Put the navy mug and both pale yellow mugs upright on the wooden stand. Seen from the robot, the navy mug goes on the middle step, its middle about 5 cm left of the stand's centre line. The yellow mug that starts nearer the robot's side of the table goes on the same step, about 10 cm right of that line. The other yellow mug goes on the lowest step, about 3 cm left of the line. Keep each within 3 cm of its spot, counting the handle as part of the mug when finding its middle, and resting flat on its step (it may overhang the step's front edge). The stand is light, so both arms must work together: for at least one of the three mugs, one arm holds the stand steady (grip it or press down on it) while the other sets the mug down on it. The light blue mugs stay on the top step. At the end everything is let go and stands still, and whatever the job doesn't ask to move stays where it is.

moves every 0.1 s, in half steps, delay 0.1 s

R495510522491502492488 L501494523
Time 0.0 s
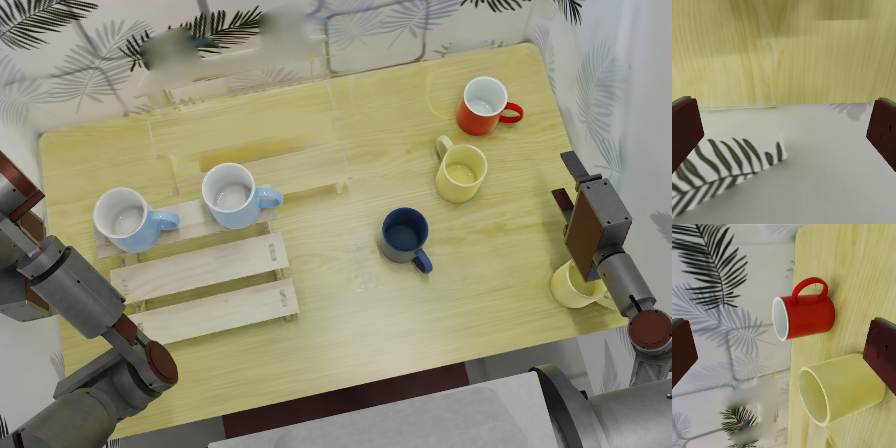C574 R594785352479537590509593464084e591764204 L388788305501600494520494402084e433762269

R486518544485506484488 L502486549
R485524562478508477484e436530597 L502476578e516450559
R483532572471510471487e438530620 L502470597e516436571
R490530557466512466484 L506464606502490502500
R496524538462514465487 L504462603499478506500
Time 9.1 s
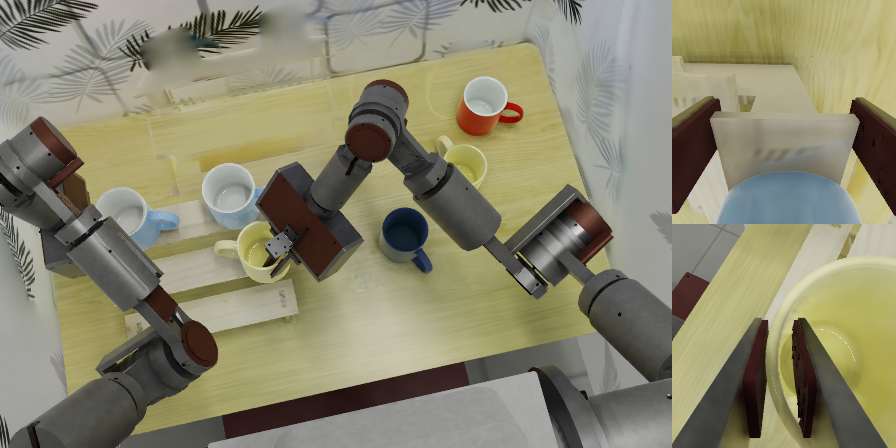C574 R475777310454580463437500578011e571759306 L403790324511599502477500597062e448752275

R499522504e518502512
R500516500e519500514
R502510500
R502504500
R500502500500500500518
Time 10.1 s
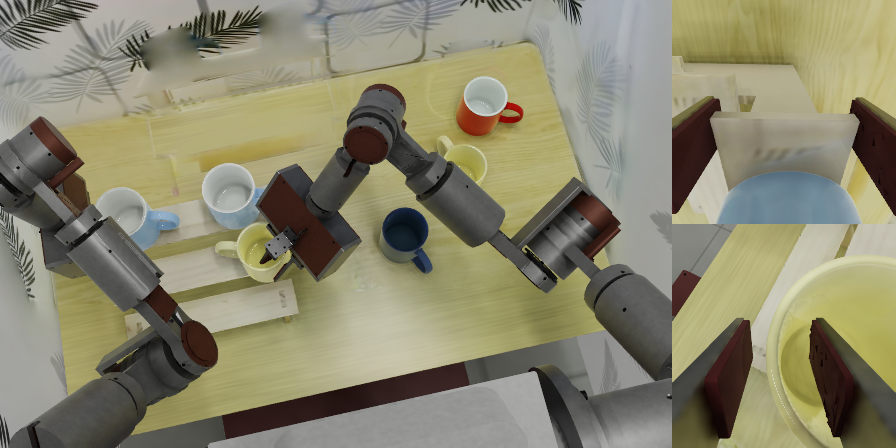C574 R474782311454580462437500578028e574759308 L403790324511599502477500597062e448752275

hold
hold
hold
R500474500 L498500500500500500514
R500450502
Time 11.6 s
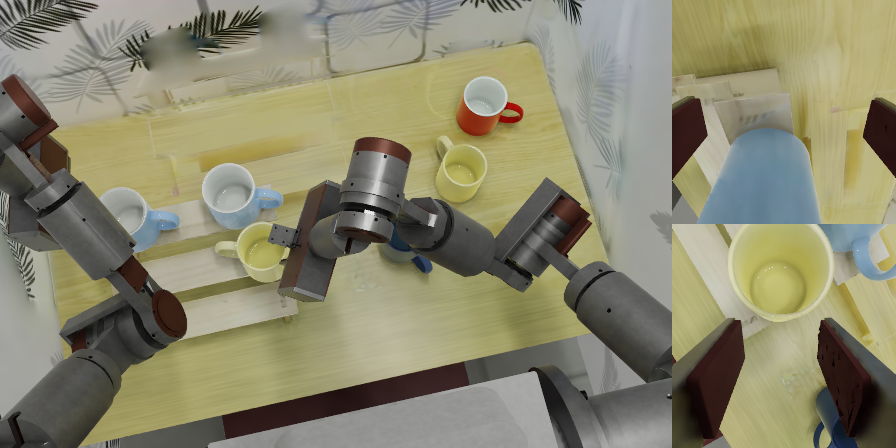C574 R483766315469593518534493594036e564754307 L398773332509600501494500600081e438745286

R560526533523572505500e526522493 L494416568503522505500e495418560
R567534541527572508500 L497414569503520505500
R576544545530570511500 L498416567502520502500
R581550550534568515500 L499416563500522502500
R584562555535564520500 L501412564501522504500e491406543
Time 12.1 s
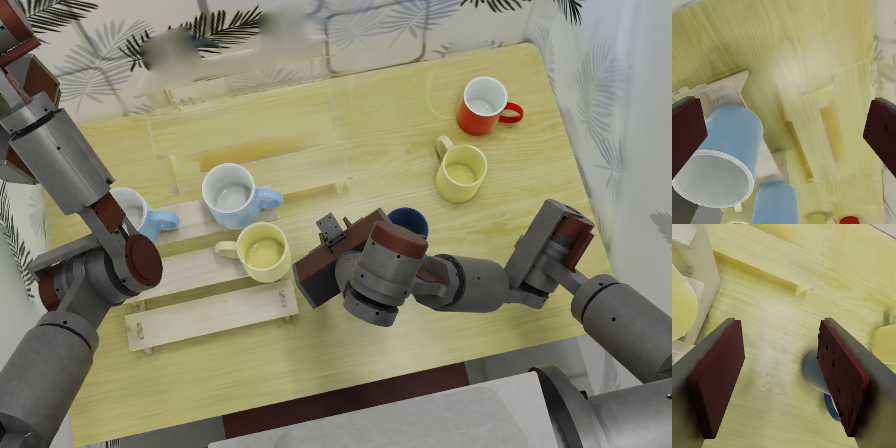C574 R499773324487584553584481551036e569761302 L397754349507600501512498599081e434727300

R586570557538562522500 L501412564503520505500e496400538
R577570551538554522500 L504414558503520503500
R563566542536544522500e565550418 L503420554502522502500
R540556525525528516500e542542411 L502444539502518502500
R521546507514518509500 L501460525500516502500
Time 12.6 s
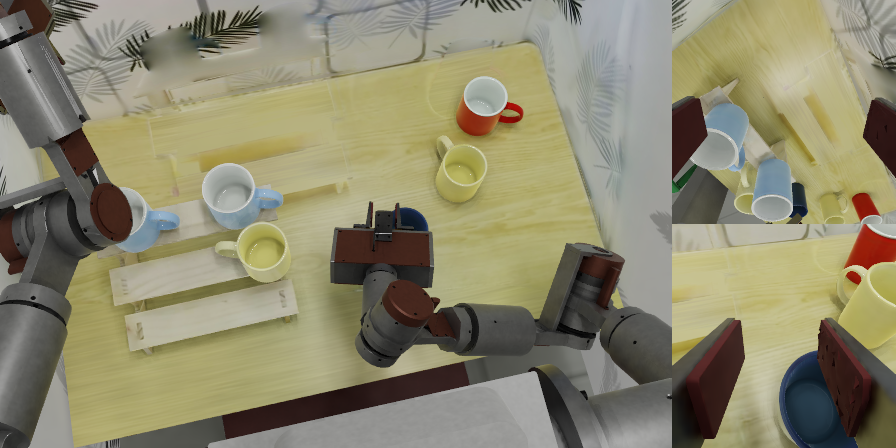C574 R520791339509558581600496492036e589774287 L398730365504600500534498594081e430703309

R508522502507508506500 L500480510500510502500
R500506498e504506480 Le508492500
Re501504484 Le510494500
hold
hold
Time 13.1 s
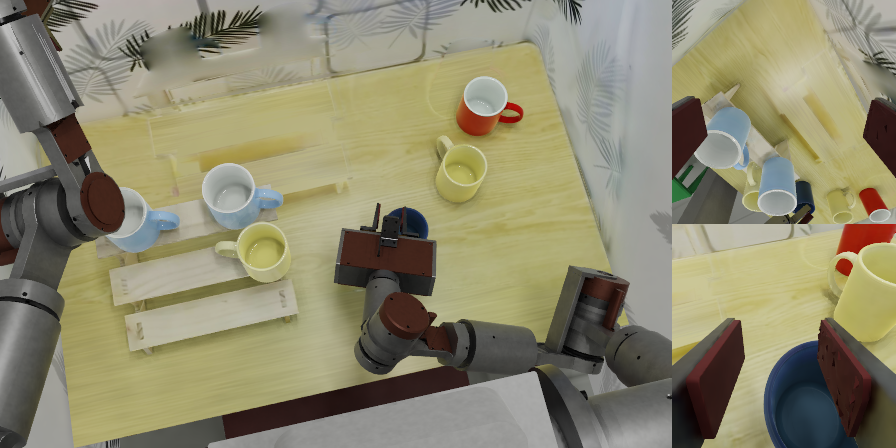C574 R523796340512554583599499486036e592778279 L398727367503600500539499592081e429697310

hold
R498516500
R498532500
R498536498e505512448
R498536498e504514435
R501538496498500500493
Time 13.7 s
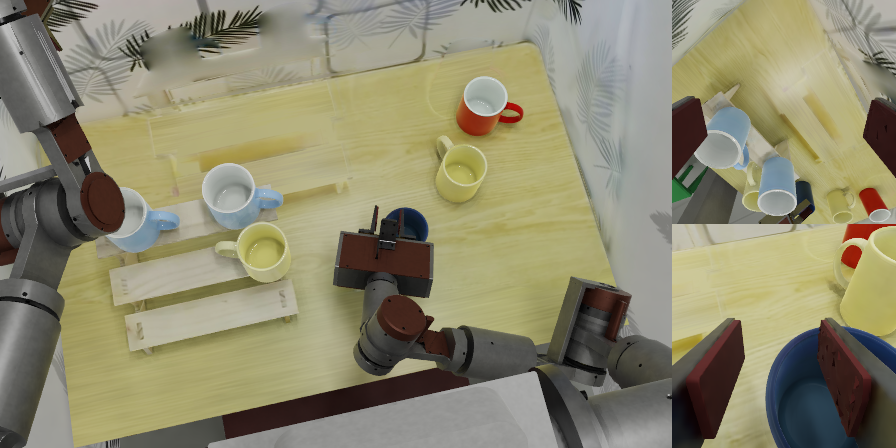C574 R522802340512554583599500487036e593779274 L398727368503600500539499592081e429697310

R500536498500500500493
R500518500500500500467e498506461
R500506498500500500469e496504454
R502502498500500500486
R500500498500500500486
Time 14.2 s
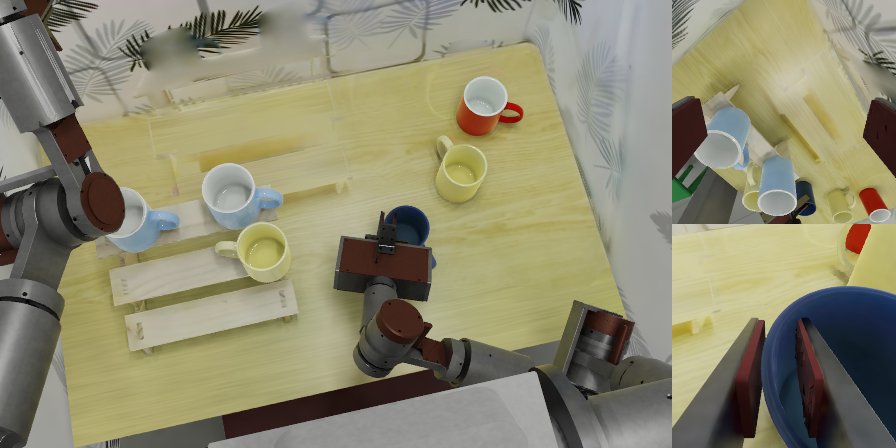C574 R522807340512554584599500486014e593780265 L398727368503600500539499592081e429697310

R500502500500500500486
R500502500
hold
R498476500500498500490
R498454500500494500490
R491426504500482500490
R482404508500470500490e518502504
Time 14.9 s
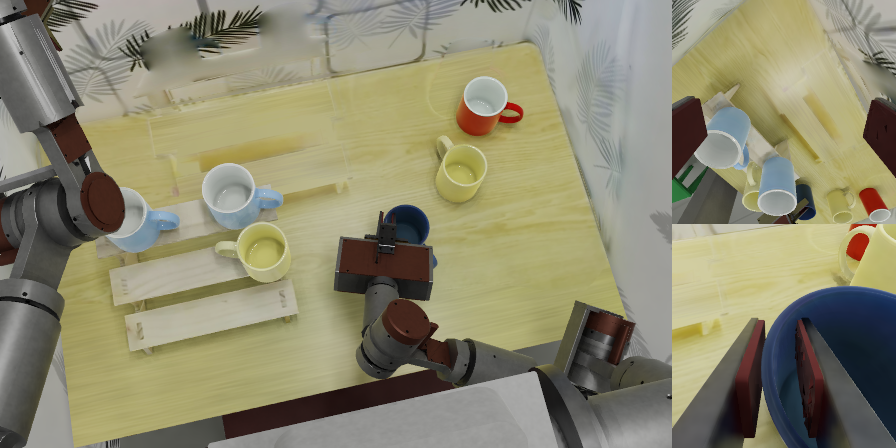C574 R522803339510555583599499489014e593780265 L398727368503600500539499592081e429697310

R469392512500462502490e510500510
R459388512500460502490
R448388511500456502490
R441392508500454502490
R434396504500454502490e467478560
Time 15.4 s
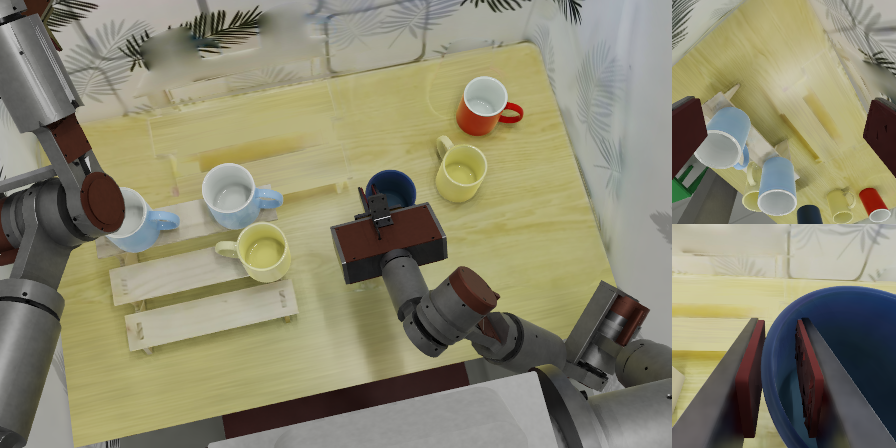C574 R512775341479556580597499525014e594779274 L398727368503600500540499592081e429697310

R427398499500452502490e458472561
R420402493499450504490
R415406488500448502490
R409416476500448502490
R402422469499448504490
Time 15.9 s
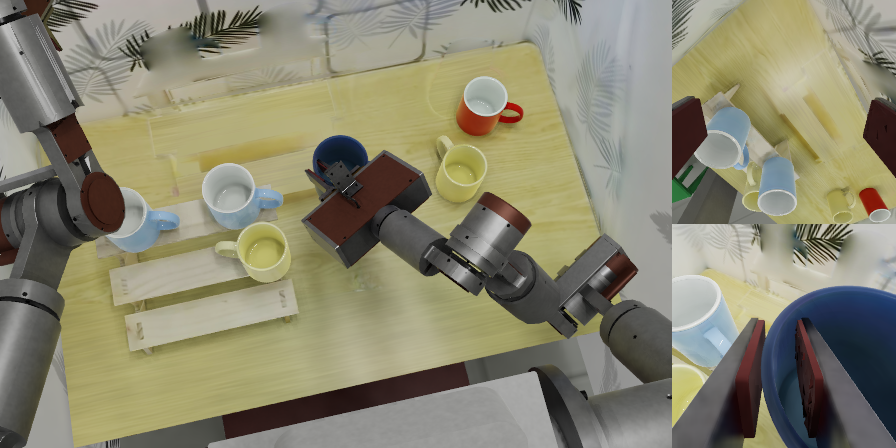C574 R489746339441556559571500570014e582769294 L398727368503600500540499592081e429697310

R398436460500448502490
R396448451500448502490
R394468440500452502490
R395484435500456502490e468460536
R400504432502470500490e467468522
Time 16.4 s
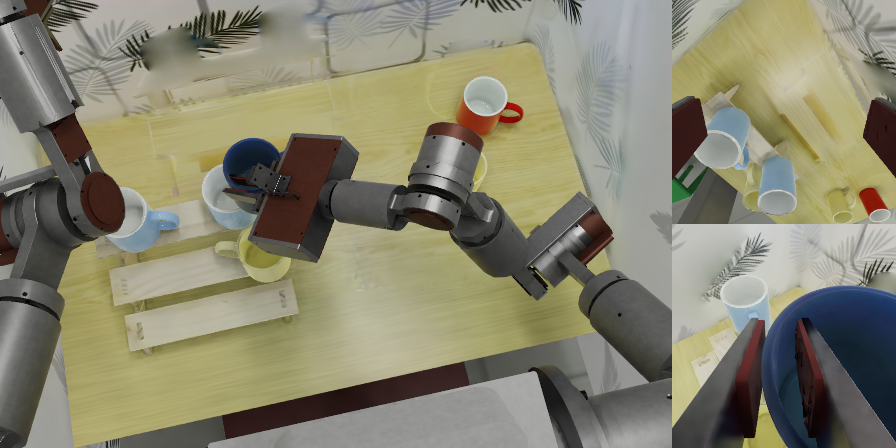C574 R461733326420554525531502595014e570758305 L398727368503600500540499592081e429697310

R405520428502482498490
R410536425500492500490
R415550427
R425566431e479504475
R430578434e488504481
